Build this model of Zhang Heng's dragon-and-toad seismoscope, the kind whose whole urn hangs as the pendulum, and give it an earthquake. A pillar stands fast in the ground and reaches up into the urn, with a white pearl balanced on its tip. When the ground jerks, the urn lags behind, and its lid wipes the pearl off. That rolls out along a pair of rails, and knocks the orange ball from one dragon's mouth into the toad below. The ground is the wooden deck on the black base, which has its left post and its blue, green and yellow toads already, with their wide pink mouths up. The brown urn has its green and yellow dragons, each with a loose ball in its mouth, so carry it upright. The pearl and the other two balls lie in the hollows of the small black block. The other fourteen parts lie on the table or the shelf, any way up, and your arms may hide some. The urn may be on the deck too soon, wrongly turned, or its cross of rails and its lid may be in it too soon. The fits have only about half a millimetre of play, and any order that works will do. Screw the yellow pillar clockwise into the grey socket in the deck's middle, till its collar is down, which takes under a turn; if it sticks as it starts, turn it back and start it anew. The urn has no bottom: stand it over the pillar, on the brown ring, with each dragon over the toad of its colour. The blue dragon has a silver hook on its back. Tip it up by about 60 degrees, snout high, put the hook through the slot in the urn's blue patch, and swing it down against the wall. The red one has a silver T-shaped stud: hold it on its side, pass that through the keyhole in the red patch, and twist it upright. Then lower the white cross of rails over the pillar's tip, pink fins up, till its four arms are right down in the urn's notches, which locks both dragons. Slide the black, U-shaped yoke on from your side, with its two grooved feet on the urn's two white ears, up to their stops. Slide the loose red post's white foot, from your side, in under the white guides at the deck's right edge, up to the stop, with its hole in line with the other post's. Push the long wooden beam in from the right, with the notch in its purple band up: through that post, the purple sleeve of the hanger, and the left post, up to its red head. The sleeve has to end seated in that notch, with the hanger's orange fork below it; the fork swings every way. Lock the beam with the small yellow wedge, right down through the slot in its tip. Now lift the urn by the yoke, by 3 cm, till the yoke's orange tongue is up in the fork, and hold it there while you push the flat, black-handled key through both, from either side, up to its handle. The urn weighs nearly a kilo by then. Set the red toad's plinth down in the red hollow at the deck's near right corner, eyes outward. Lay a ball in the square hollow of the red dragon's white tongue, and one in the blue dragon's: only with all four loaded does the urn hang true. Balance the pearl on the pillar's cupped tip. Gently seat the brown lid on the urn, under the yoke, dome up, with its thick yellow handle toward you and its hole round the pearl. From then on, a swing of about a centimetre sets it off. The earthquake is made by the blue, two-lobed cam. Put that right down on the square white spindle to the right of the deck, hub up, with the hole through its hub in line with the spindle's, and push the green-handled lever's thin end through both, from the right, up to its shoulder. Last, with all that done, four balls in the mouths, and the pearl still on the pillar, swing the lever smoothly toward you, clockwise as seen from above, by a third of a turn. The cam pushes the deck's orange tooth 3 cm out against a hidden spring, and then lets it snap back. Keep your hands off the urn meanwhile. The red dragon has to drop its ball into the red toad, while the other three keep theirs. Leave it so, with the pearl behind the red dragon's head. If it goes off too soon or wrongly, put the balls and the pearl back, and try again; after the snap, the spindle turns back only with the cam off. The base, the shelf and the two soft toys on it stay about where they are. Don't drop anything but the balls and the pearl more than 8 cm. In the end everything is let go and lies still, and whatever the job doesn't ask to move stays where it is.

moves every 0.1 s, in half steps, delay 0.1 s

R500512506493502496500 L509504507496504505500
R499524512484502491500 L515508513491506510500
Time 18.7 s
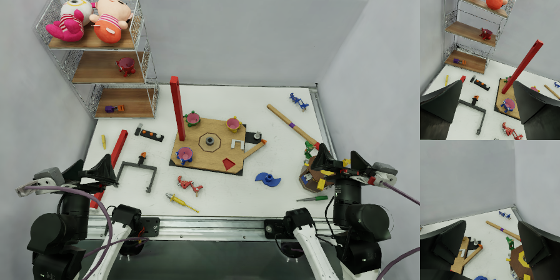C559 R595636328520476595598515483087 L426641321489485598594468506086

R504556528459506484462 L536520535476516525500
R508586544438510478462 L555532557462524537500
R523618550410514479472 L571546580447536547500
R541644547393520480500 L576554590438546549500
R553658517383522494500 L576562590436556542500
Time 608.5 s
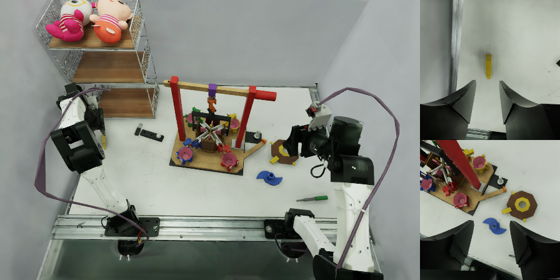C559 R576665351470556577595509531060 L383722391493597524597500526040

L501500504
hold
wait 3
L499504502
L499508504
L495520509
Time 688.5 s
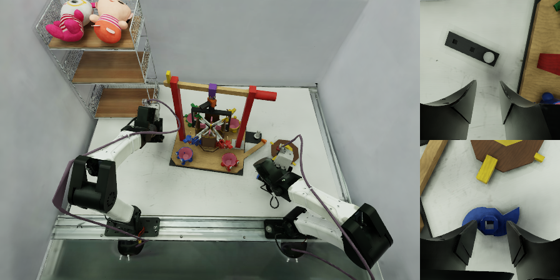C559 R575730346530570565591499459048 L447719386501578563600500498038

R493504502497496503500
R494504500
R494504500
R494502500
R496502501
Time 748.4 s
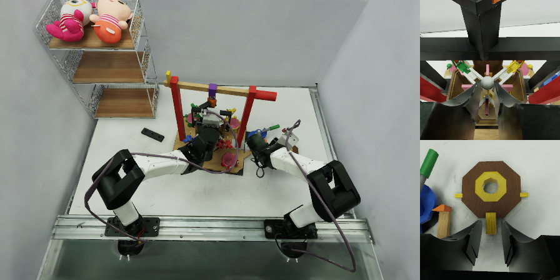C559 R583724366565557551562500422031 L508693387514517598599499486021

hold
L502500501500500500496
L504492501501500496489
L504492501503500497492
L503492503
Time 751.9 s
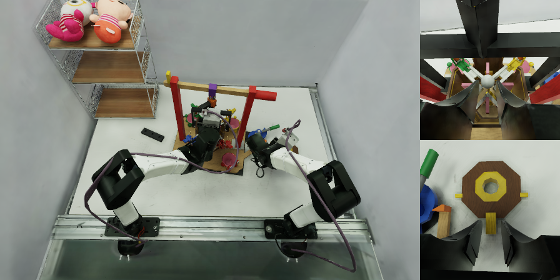C559 R583724366565557551562500422031 L508693387514518597599501485029

L490484468
L486488461498496499500
L482494453
L476498445495496503500
L471500442495496503500
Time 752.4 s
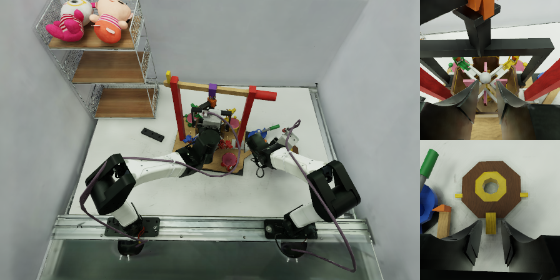C559 R583724366565557551562500422031 L509687381515517597599500485029

R498502501 L464496436495494503500
R498504501 L459492430495494505500
R496510501 L457486430495504505500
R494516500502500501500 L455482431493514504500
R492526500 L442484442495534505500
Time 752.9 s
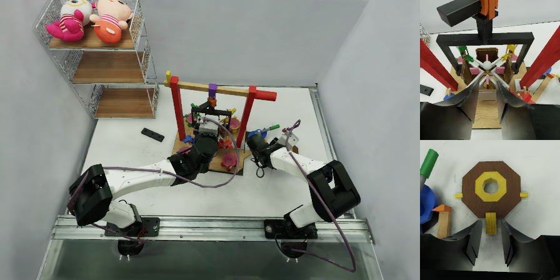C559 R583724366565557551562500422031 L504679369518516597598499482029

R490534499 L438486447495552505500
R489540495 L434504454498568506500
R492540492501498498500 L435514465504574509500
R494536492 L447538473503578511500
R498532493 L463554475501580513500
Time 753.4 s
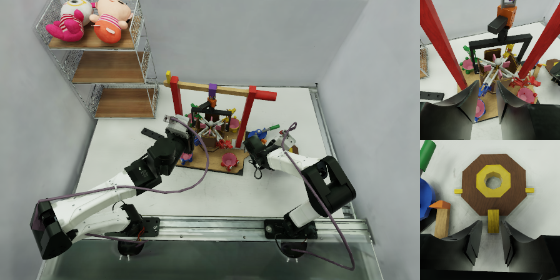C559 R581729366564557552563501422031 L486670364544511589590496456029

R499530496 L469564469499580510500
R499528496 L468564458500582508500
R500522494499500498500 L466556445501576504500
R502518494 L464542438504568501500
R502514492 L479534440504554499500
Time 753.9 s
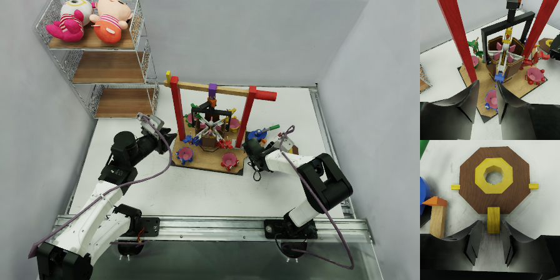C559 R581732366564557552563501422031 L471675364567510573574500432029

R502512492 L490534447502542499500
R502512492 L508532458498532499500
R502512492 L512530472496524499500
R502512492 L509526482496516499500
R502508494 L505528489496510499500
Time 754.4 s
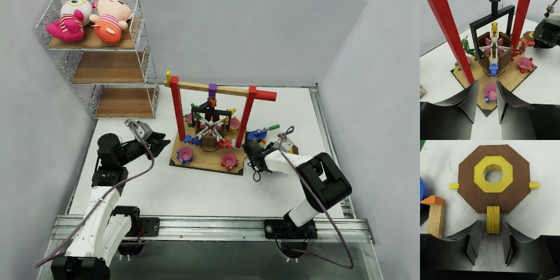C559 R581734365564557552563500422031 L469676358578508562562501422029

L502528492496506501500
L502528494496504501500
R501496502 L501522496
L501514498
L500504500
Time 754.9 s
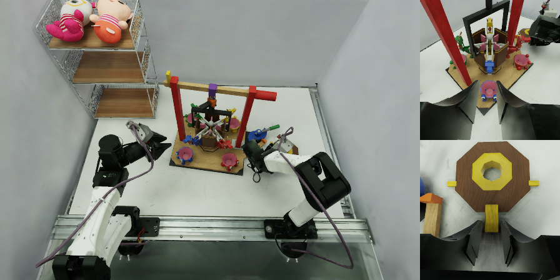C559 R581734365564557552563500422031 L469679357580509560560500420029

hold
hold
hold
hold
R500500500500500500469
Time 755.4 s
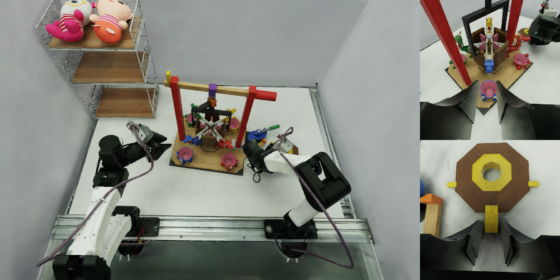C559 R581734365564556552563500422031 L469679357580509560560500420029

R500500500500500500469
R500500500500500500479
R500500500500500500481
R500500500500500500481
R500500500500500500481
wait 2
R500498500
R501496498
R503488497498500499490
R503482497
R507464496496498499490
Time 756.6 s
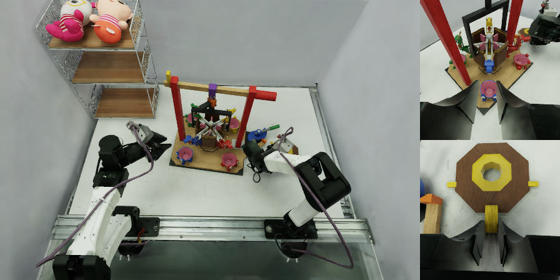C559 R581734365564556552563500422020 L469679357580509560560500420029

R511448497494498498490
R512428503
R511414511
R516414511499500502490
R519418507
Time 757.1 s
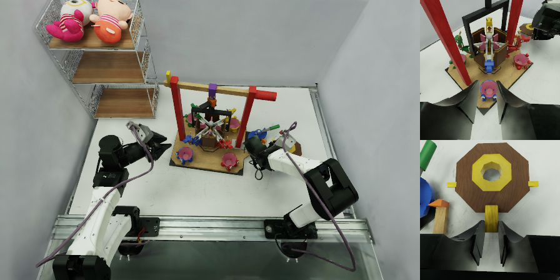C559 R582723365564556552563499423020 L469679357580509560560500420029

R515434504499500502490
R512448503
R508466502
R504478501
R501482502
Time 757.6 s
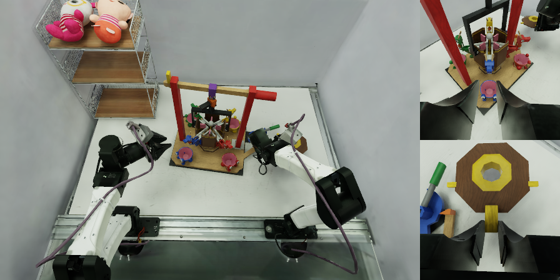C559 R584716366565555552563498423020 L469679357580509560560500420029

R501484504
R500484506503500505490
R500482508505500505490
R498484508505500505490
R498488506
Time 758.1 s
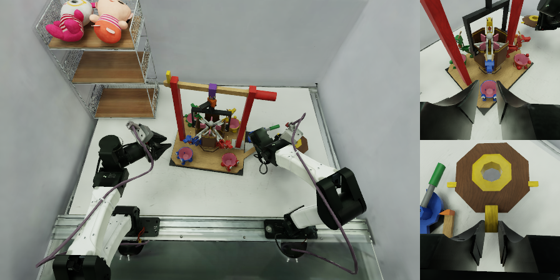C559 R585715366565556552563499422020 L469679357580509560560500420029

R498496501
hold
hold
hold
hold
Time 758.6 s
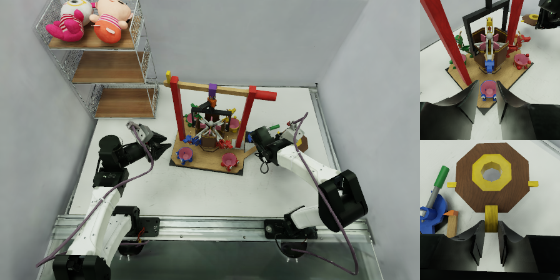C559 R584714366564556553563500423020 L469679357580509560560500420029

R499498496496496499490
R496492491494494498490
R492472475492484498490
R486452463492476498490
R482430447494464498490
R477420435494456498490
R480424424493450496490
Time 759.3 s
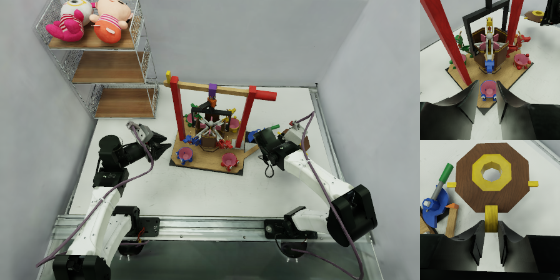C559 R583703360556557561573501432020 L469679357580509560560500420029

R487432415491448493490
R481444414490448493490
R474452416490448491490
R455458425490448491490
R441460429491448493490
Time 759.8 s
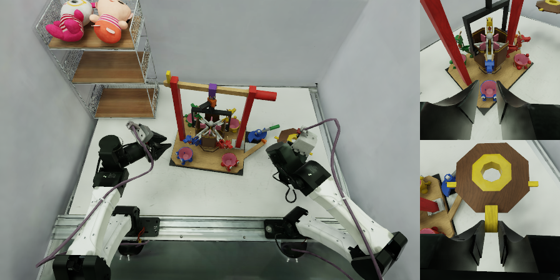C559 R578689345533555576591503458020 L469679357580509560560500420029

R431460435491444493490
R427458436495444495490
R420464446497442497490
R414468453501440498490
R407478470502444499490
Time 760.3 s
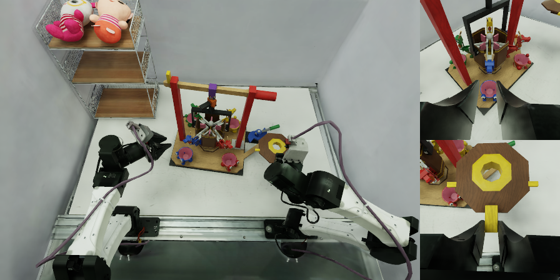C559 R563680332499557582600502500020 L469679357580509560560500420029

R394484478502444501490
R379488493501454502490
R363488505503462505490
R354492517502474507490
R354498525504482509490
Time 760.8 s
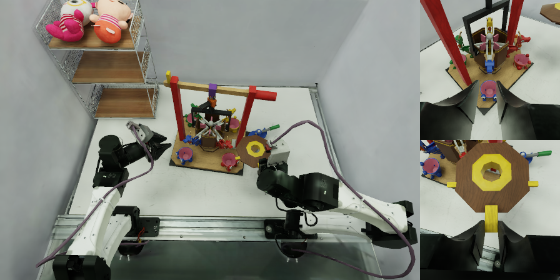C559 R546679331480558579597498525020 L469679357580509560560500420029

R367500531503494511490
R380500535503500513490
R396496537504508516490
R408492540504512516490
R417494543504518516490
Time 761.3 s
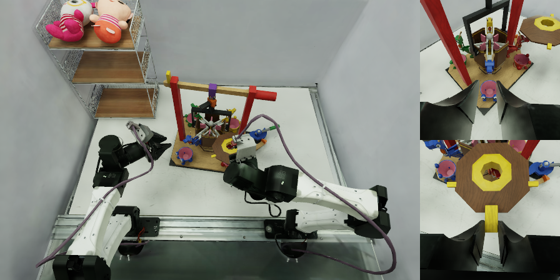C559 R527682336481559579596495527020 L469679357580509560560500420029

R426496548504522514490
R436496549504524514490
R445496547507526512490
R452494547507526510490
R456494546508526508490
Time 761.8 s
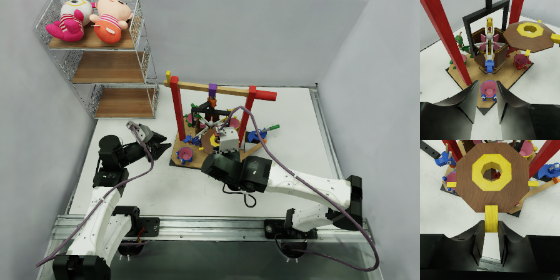C559 R516683343488560579599498517020 L469679357580509560560500420029

R463496544509526507490
R470500539507524504490
R479500531508520502490
R484500527506516502490
R492498521508512502490
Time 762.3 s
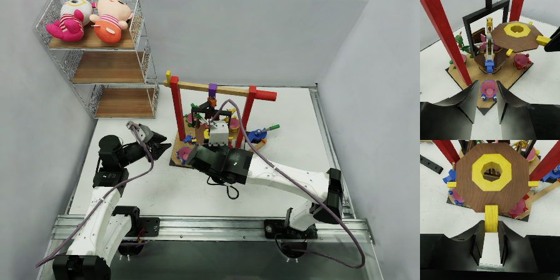C559 R510683348494559580600500507020 L469679357580509560560500420029

R498498516508510502490
R501500513506508502490
R499500512506508500490
R499500512506508500490
R499500512506506500490
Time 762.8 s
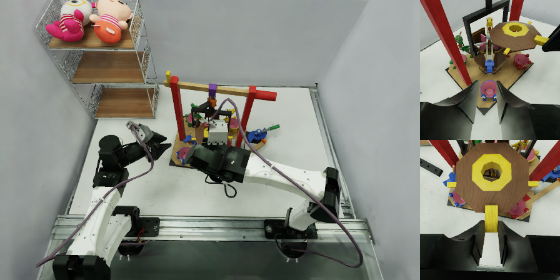C559 R510682348496559581600500505020 L469679357580509560560500420029

R499500510506506502490
R498500508504504501490
R498498506
R497500503
R496500501
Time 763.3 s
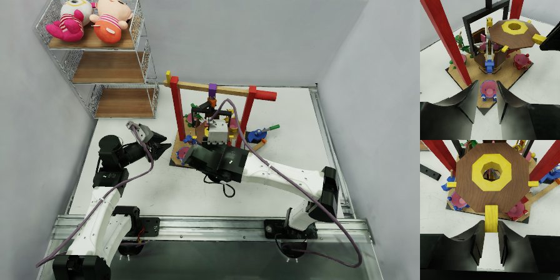C559 R510683350498557582600499503020 L469679357580509560560500420029

R496498501
R496498501
R496498501
hold
hold
hold
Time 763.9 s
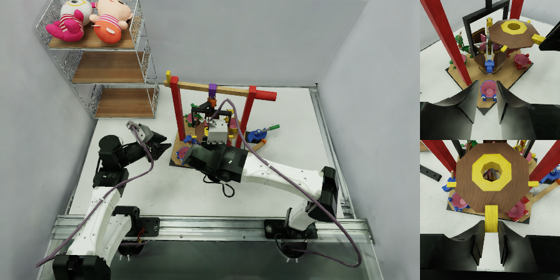C559 R509682350498557582600500502020 L469679357580509560560500420029

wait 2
R500500500
R499502502500502500490
R497502510500506500490
R493502517500510500490
R489502526501514498490
R489502530499516498490
R495504534499516496490
R499504533499516496490
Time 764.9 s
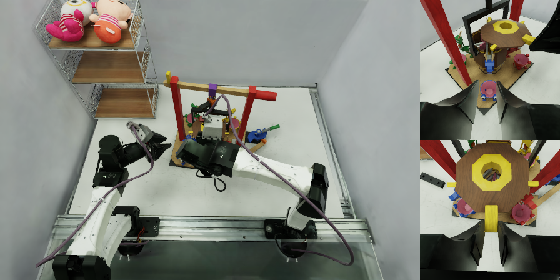C559 R504682355502557582600503496020 L469679357580509560560500420029

R505504533500512494490
R508504531500510494490
R512504530500508494490
R512504530500508494490
R511506526500506494490
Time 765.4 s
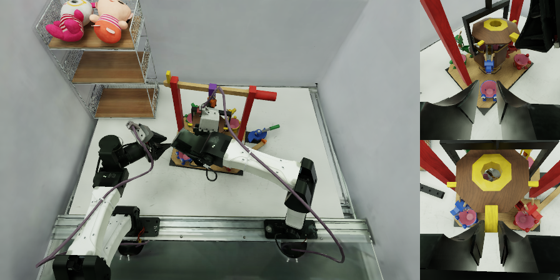C559 R504683362508557582599503489020 L469679357580509560560500420029

R510506524499502496490
R510510517500500494490
R508508515
R506510508
R505512504
